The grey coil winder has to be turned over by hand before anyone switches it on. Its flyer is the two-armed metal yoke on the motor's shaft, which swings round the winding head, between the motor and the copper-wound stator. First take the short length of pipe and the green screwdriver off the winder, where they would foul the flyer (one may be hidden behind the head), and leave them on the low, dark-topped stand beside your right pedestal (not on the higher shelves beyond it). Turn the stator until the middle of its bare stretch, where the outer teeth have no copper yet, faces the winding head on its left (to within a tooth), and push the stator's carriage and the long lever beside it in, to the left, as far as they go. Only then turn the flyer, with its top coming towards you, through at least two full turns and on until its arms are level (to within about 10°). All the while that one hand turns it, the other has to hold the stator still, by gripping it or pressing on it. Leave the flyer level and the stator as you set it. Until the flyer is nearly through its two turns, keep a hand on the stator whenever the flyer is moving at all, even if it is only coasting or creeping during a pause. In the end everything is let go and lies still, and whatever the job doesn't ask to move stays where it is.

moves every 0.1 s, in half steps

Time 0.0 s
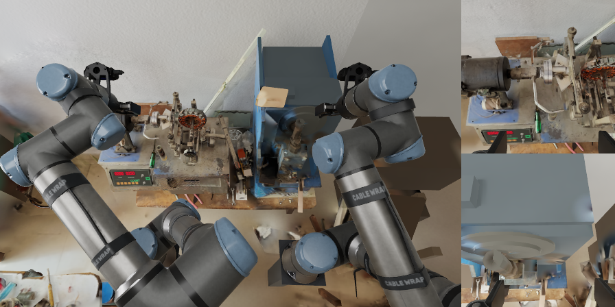C559 R581659380503588547600500495087 L410659387501588548600502495088

L498518500502504500468
L498534500506508498468
L494582500514520497468
L490624501520532494490
L488670501526544494480
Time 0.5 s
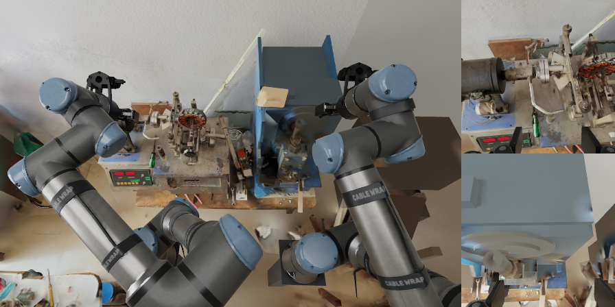C559 R581659380503588547600500495087 L409665387505586550599501490061

L486700501527552492495
L486720497529556490500
L486728495529560490500
L485734493529562490500
L483736491529562488500
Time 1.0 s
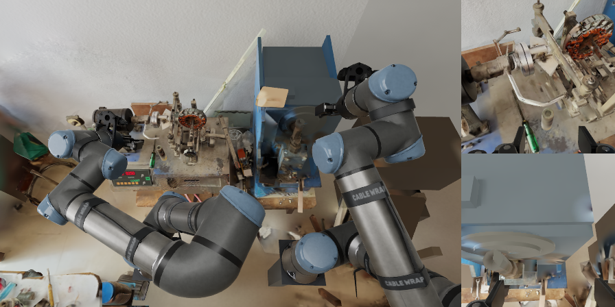C559 R581659380503588547600500495087 L407697386525578557592499462056

L502724522523550490500
L520710551519538492500
L531664564512522495500
L540624567506512498500
L532578550502506498500
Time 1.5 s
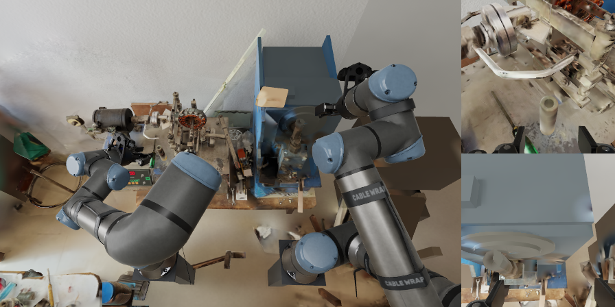C559 R581659380503588547600500495087 L408729393540571558582500443056

L523546532
L513524517
L507512507
L504506504
hold
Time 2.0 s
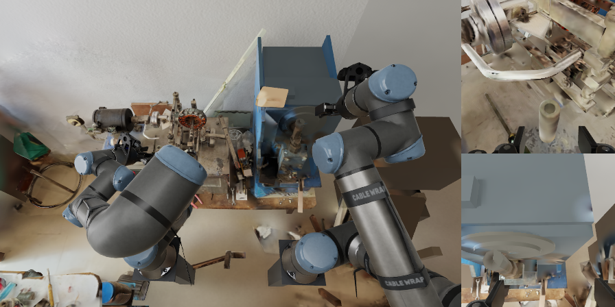C559 R581659380503588547600500495087 L411733396541571557581500442056

hold
hold
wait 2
L505508508
L511518513
L520534526
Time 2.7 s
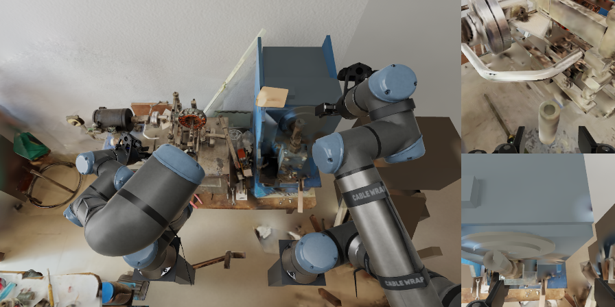C559 R581659380503588547600500495087 L411734397541571557581500442056

L527546536
L527548538
L525546538
L523538532
L518532527
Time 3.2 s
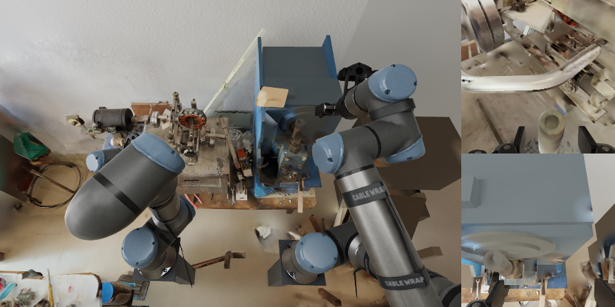C559 R581659380503588547600500495087 L415740402541571557581500442056

L511522517500498500460
L507514509500498500460
L502508506500498500460
L502504502
L500502502500500502460
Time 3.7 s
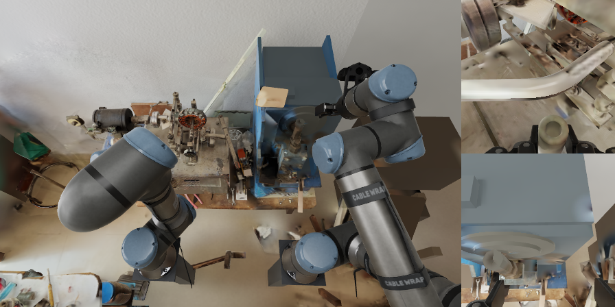C559 R581659380503588547600500495087 L416743404541571558582500442029

L500500500500500502471
L500500500500500500472
L500500500500500500472
L500500500500500500472
hold
R484506495502500502465 L495490490
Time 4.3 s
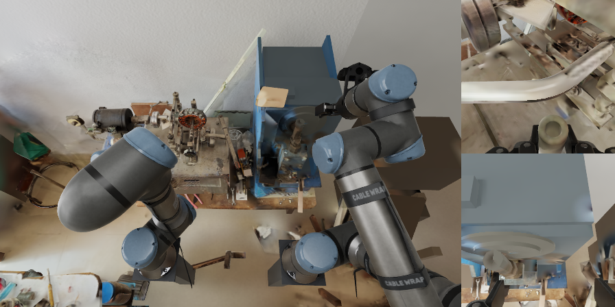C559 R581659380503588547600500495087 L416743404541571558582500442028

R465512491502500504465 L490480481
R418530479507500511465 L476456458502500500490
R375544468511500517490 L463434441506498500490
R332556458516502523479 L447396414502500500490
R361546463514502519494 L453398416
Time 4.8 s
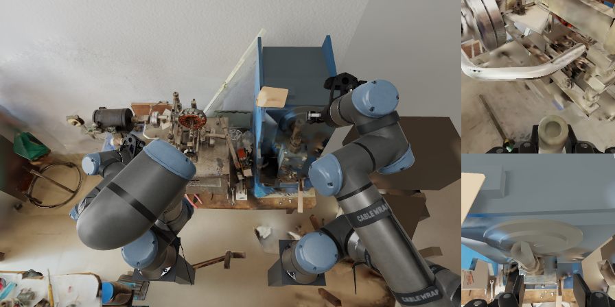C559 R567664376498586551600506495052 L412736397541570558582500442028

R342550459516502521500 L443366394498502502490
R385536469511500515500 L459388411
R361544463513500517500 L530398425470518500490
R338552457514500519500 L602412441442534499490
R309562450516502521500 L663426456419546497490
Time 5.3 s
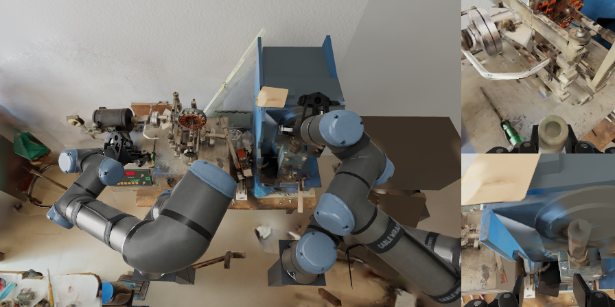C559 R545671371490582557599515495052 L412720385544576547578493438028

R289570443516502525500 L700434465407554496490
R276576440518502527500 L716434466403558496490
R270580439518502527500 L720432466403558494490
R268582439520502526500 L722430464403558494490
R266584439520502526500 L722426464403558492490
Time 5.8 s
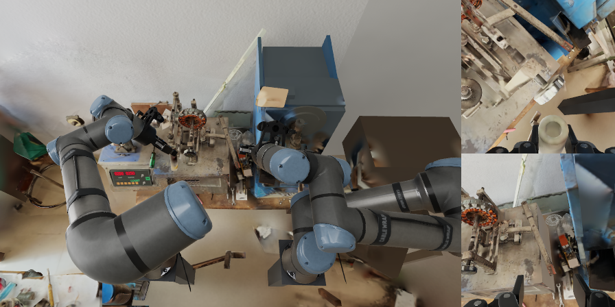C559 R512682363481574564596528495052 L444710380554584491556456430028

R271578443520502526500 L712426466407556492490
R277574448518502525500 L704428467411554491490
R316560457516502521500 L666440474427544492490
R355548466511502517500 L631452479443534493490
R404532478509502511500 L587468487461522495490
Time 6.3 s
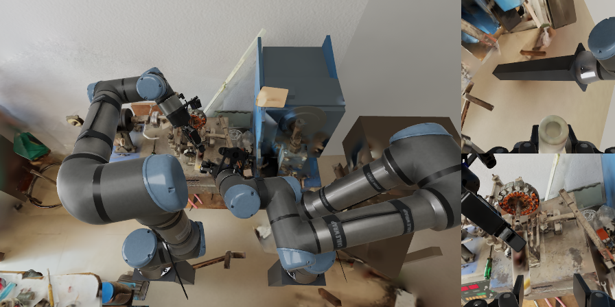C559 R482692356474566571592540497052 L471700375549567445537426443028

R443520487504502506500 L552480494478514498490
R469512492 L528488498488508499490
R486506495 L514494499494504498490
R492502499 L508496501
R496500498 L504498502
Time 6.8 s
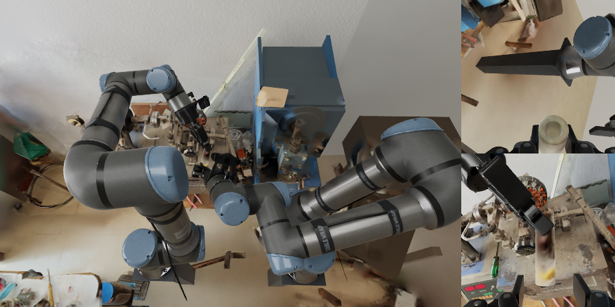C559 R477694355473564572591541497052 L476699374547562438534422448028

hold
hold
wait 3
R497512514
R492526529
R484546551
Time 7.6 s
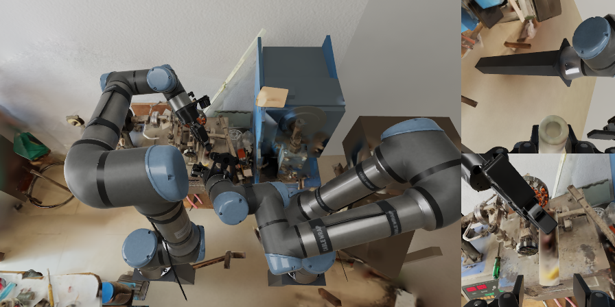C559 R476695356473564572591542497052 L477698375547562437533422448028

R480566568
R480564568
R481560564
R488544545500500500460
R494528529500500500460
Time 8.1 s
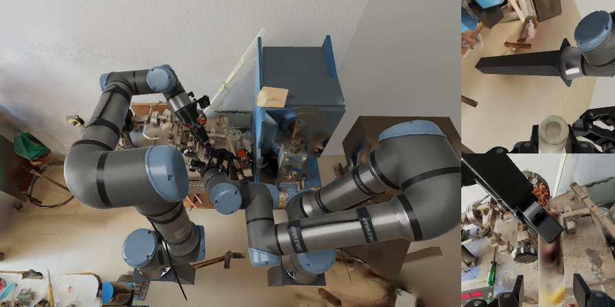C559 R472702364473564572591542497052 L476698375547562438533422448028

R497518516500500500460
R501510508
R502506504500500500461
R502504502500500500472
R502502502500500500472
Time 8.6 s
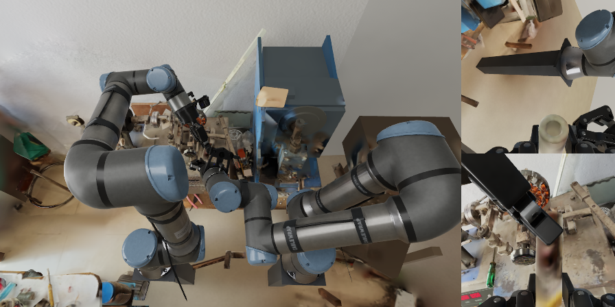C559 R472704366473564572591542497028 L476699375547562438534422447028

R502502500500500500472
hold
hold
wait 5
L502498498500500500522
L502498498500500500522
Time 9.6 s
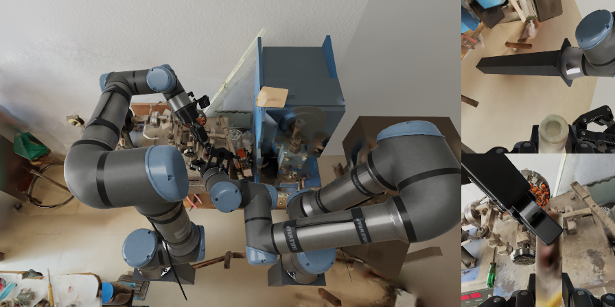C559 R472704366472564572591542497028 L476699375547562438534422447028

L502498498500500500522
L502498498500500500522
R505490486 L491482515498498500520
R508478471502498500490 L482466530496494500500
R543442438500500498490 L439444559506512502500
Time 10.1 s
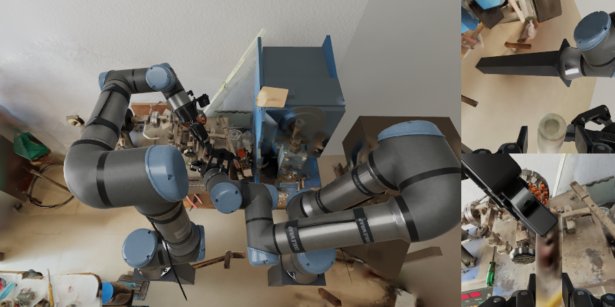C559 R472704365473564572591542497028 L476697375548562438534422448050

R573412410496504498490 L398432583516530503500
R572418420496504498490 L408444572518532503500
R619436456479514494490 L401482542530554504500
R660458495465522489490 L404522510543572505500
R696472522455528484490 L399548490550590504500
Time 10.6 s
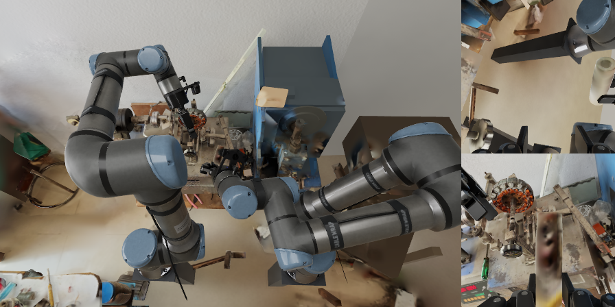C559 R486694356478570568592539490028 L462691384533571437522430432050

R722478536446532482490 L394560481559600505500
R735488529450530482490 L390562479561606507500
R742496520453528484490 L386560481561606507500
R743512506461524485490 L384560481561608507495
R744522494465522487490 L384558483561608509495
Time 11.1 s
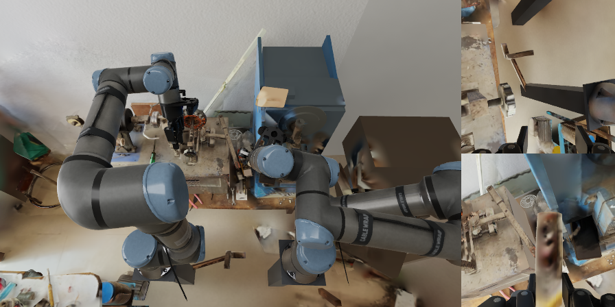C559 R521693361495586551591525468028 L445701380501589454480455413050

R743536482473516490490 L384558485561608509495
R741548472479514492490 L384556485561608509490
R740556466483510493490 L385556487563608511500
R738558462486510495490 L387554489563608511500
R735566457488508495490 L387550489563608513500
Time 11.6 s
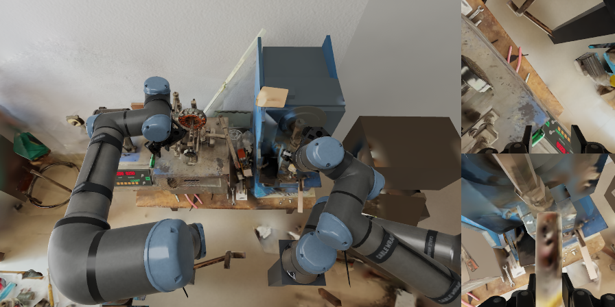C559 R558699358502591540590516459028 L428709378482598492434482427041

R731570455488508495490 L387546491563608515504
R724582447488508495490 L384542485565610513505
R720592440488508495490 L386538481563606511505
R664574450490506497490 L408528483553586510505
R656588443490506497490 L410568499555590508500
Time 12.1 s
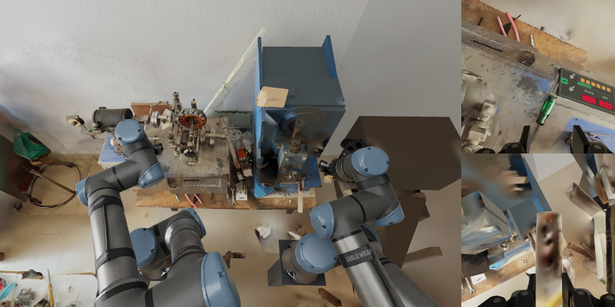C559 R588710351506594535588511454028 L414715376484595528408496462046

R653598437490506497490 L413608515554592504500
R618582450492506499490 L432600522544574502500
R621600440492506499490 L450628550528550502500
R587576455494504498490 L468610551518530501500
R598594444494504498490 L484634578504508500500
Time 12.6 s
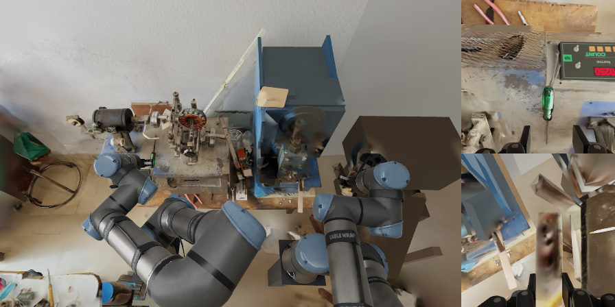C559 R609724343508595530587508451028 L403731380498586551400499498045

R573572456 L497608562
R584598443494504498490 L501598558
R593622432494504498490 L500582550
R602650417494504497490 L499558536
R607672407494504497490 L498538524
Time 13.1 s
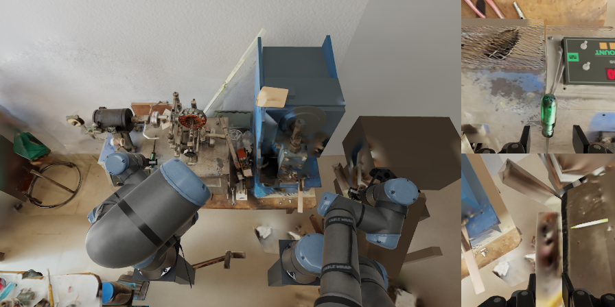C559 R621738336510596527586505449028 L403744388498586550400500497045

R610684401492504497490 L499522514
R610688399492504497490 L498512506
R610684403492504499490 L498506504
R611676407492504499490
R592646422494504498490
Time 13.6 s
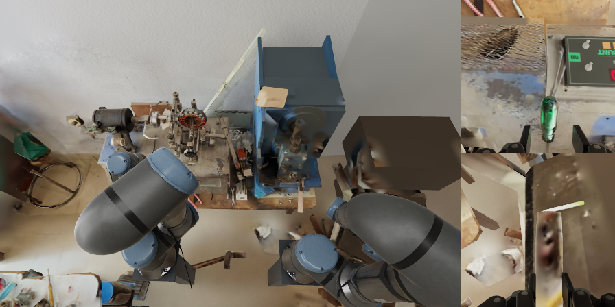C559 R639765322512597522585502448028 L403747390498586550400500497045

R577616439
R551578460
R530546477
R515524489
R508512495
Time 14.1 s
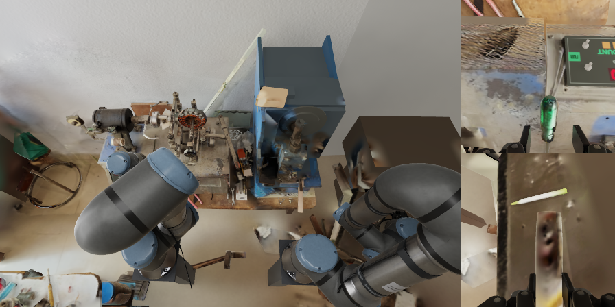C559 R648779314513597521584500446028 L403747390498586550400500497045

R504504498
hold
hold
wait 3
R500520500 L500512506
R498538498 L501524514
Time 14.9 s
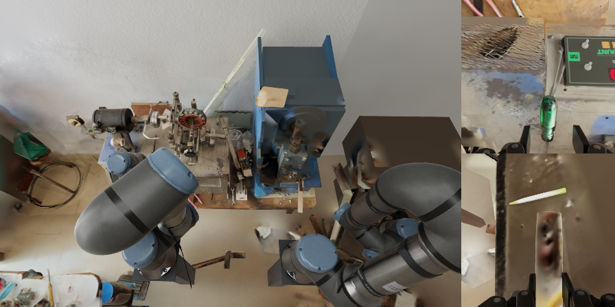C559 R648780314513597521584500446028 L403747390498586550400499497045

R500578498 L500542524
R498610496 L499558534
R498632494 L499560536
R497644492 L499556534
R497628492 L498548528
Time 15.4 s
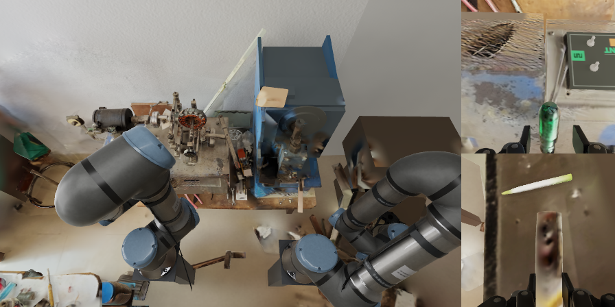C559 R648796314513597521584500446028 L402755395498586550400500497045

R498608494 L500540524
R498584496 L499528516
R498566496 L501518510
R498544498 L500510506
R498528498 L500504502
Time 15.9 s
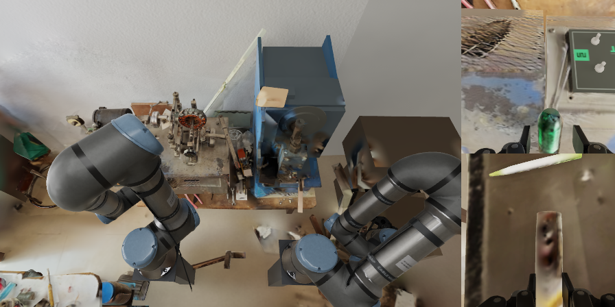C559 R648808313513597521584500446028 L402758397498586550400500497045

R498514498500502500521 L500502502500498500460
R500506500500502500521 L502500500500498500460
R498504498500502500521 L502500500500498500460
R498504498498502500521
R498502498498500500517 L500498500500500500466
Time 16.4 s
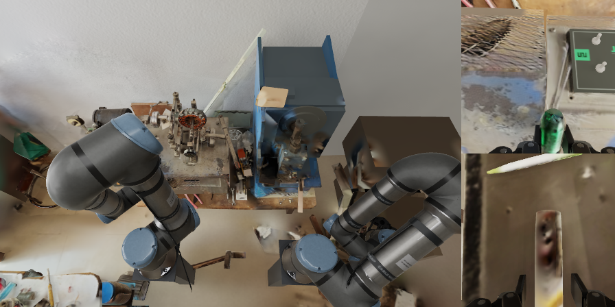C559 R648810313513597521584500446049 L402759397498586550400500496023

L500500498500500500477
L500500498500500500477
L500500498500500500477
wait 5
R500482500 L505484494
R500466498 L509470485
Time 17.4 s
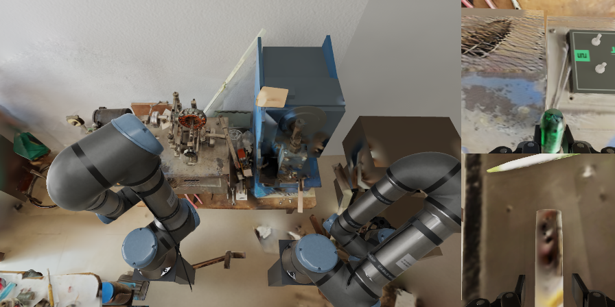C559 R648809313513597520584500446049 L402758397498586550400500496023

R498418494 L502440454
R493376489 L494414426
R482334499 L477382394
R469304513502500502500 L461362373
R471342512 L467386394
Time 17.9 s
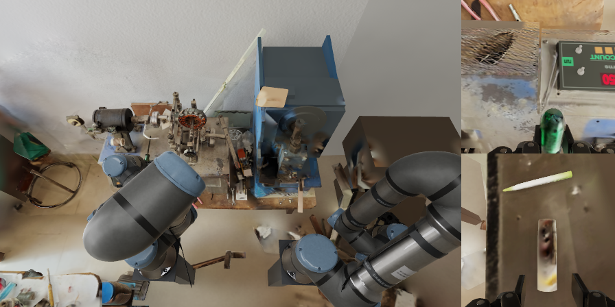C559 R647790313513597520584500446049 L400744385498587550400500496023

R451342536502500504500 L476362406
R434344554504502504500 L483336419
R412338577504502506500 L483296437502498504490
R397332593505502508500 L484264447502494506490
R390328601505500508500 L532252449500504494490
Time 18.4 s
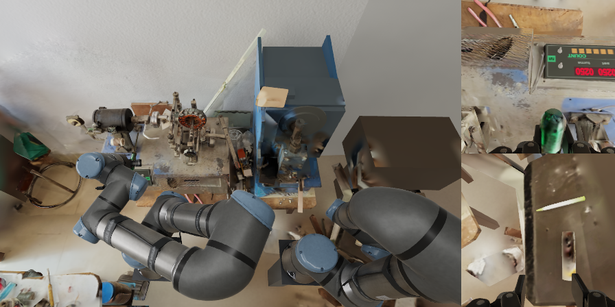C559 R638768321511597522584503446049 L396722375497586550400499496023

R388326604505500508500 L580252445495516482490
R386322606505500508500 L648322450489534463490
R384322606507500507500 L701392455484548447490
R374326603507500509500 L734460463481554439490
R368330601507502509500 L748504469478560434490
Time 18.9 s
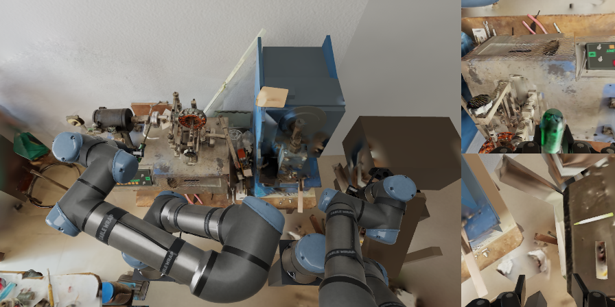C559 R620739339507597525584508446049 L417695368522587544402518512023

R355336594507502511500 L752522471478560432490
R345342591507502511500 L753530473478560432490
R330354582509500513500 L743528476480560433490
R320362577509500513500 L733528479483558437490
R307376568509500515500 L691522484486548447490
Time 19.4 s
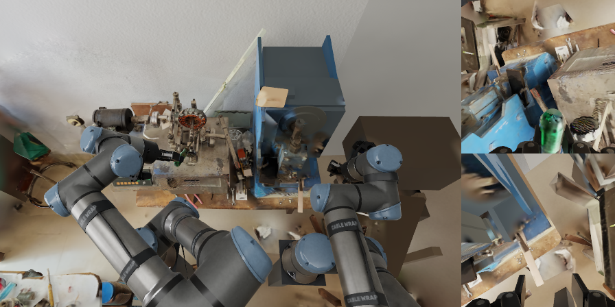C559 R599718352501596528583515446049 L451698365558577525420549535023

R298388561509500515500 L653518487489538459490
R287404548509502517500 L601512490492524473490
R278418538511502517500 L562508493495514484490
R274428531511502517500 L532504495497508492490
R269434527511502517500 L516502499498504496490
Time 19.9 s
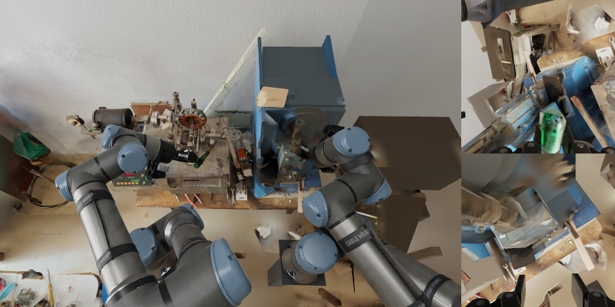C559 R567704361494594533581524447049 L469701363573567511436563543023

R265438525512500521481 L508502499
R263440524514500525481 L504502500
R261448522519502533481
R257452518523502538490
R258464516530504548494
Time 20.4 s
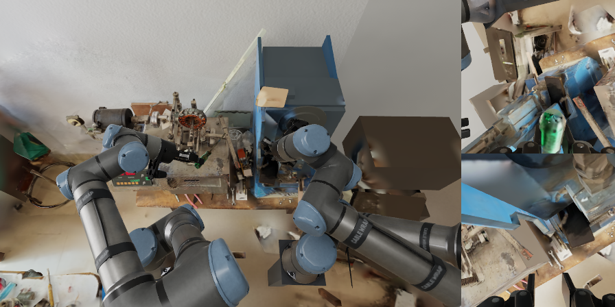C559 R529694365480589542576541449030 L470701363574566510437564544023

R260474512535504555500
R270486513537504559500
R278492514539502559500
R318496511534502549500
R356496510527502540500
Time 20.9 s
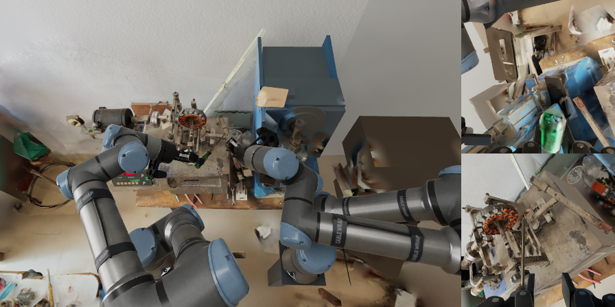C559 R497692368460572557561567458030 L470701363574566510437564544023

R406498506518502527500
R444498503511500515500
R470500500505500508500
R486500501
R492502501
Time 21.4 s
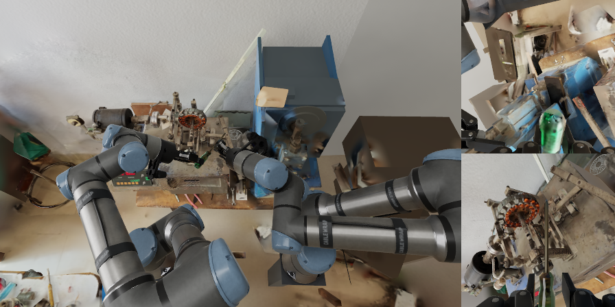C559 R486691368453563562553576463030 L470701363574566510437564544023

R496502500
hold
hold
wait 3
R493512513
R484524527
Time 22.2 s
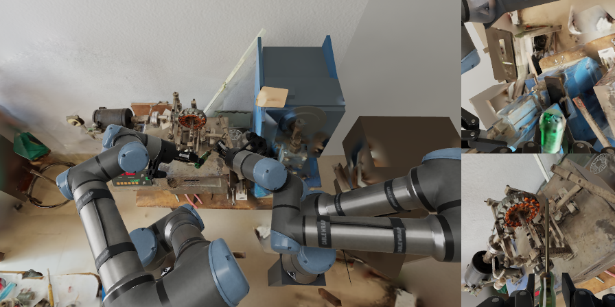C559 R485692368453563562553576463030 L470701363574566510437564544023

R472542548
R461558565
R461558565
R463554559
R473536542502500502470
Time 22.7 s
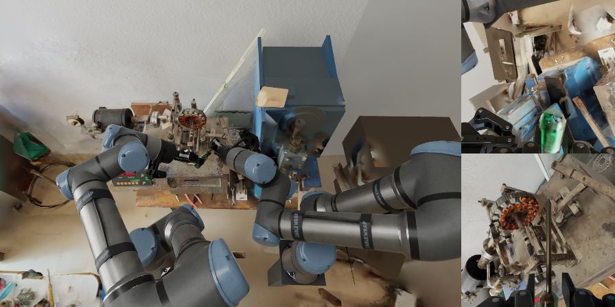C559 R480700377453563562553576463030 L470701363574566510437564544023

R482522528502500502470
R491510515500500502470
R495504508
R498500504500500500483
R498498502500500500494
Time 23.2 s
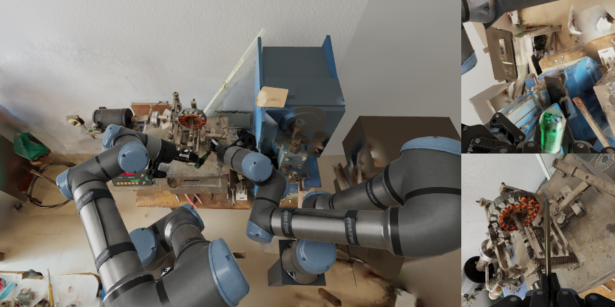C559 R478702379452563562553576463006 L470701363574566510437564544023

R500498502500500500494
R500498502500500500494
hold
L500500500500500500522
L500500500500500500522
L500500500500500500522
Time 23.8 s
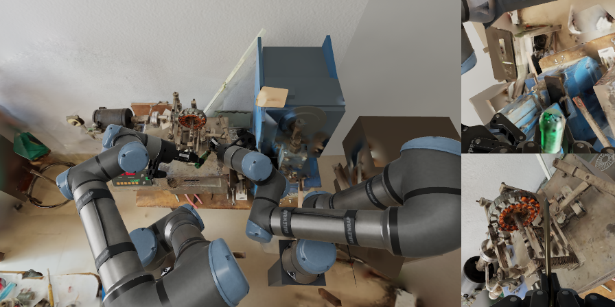C559 R478702379452563562553576463006 L470701363574566510437564544023

L500500500500500500522
R509486487502500502494 L481482492502502498519
R516476477 L461464485502506498500
R554448443500500500494 L429426510496484502500
R587426415498500496494 L402394534491464507500
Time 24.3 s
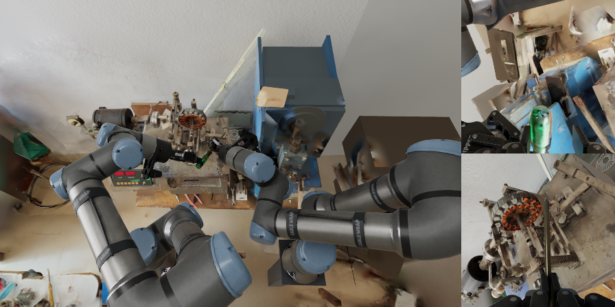C559 R481699377452562562553577464006 L466697363574566510437564543045

R635430411482500475494 L428410572481436512500
R617448430482500475494 L452432572483440511500
R646462442471498460494 L485462590479430514500
R611476461475498468494 L505478580483440511500
R638486465470498458494 L512488591479432516500
